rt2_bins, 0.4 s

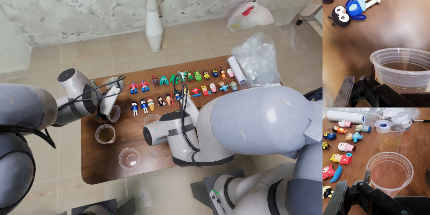R 343 -274 121, 25 -83 -51, -96 -28 -2, 86. L 481 181 37, -9 -19 -98, -88 48 -1, 82. Camera 119 -12 852, 39 -8 -92, -21 -98 0

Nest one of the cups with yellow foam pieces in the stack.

0 138 98 134 173 138 94 138 125 123 151 87 152 126 17
